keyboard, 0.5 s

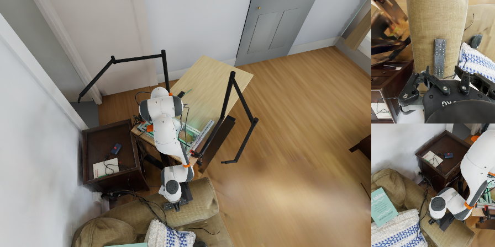R -68 1357 289, 0 100 0, 31 0 -95, 78. Camera 1640, 0 83 56, 100 0 0

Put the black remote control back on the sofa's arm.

> a3 r35 w8 x1
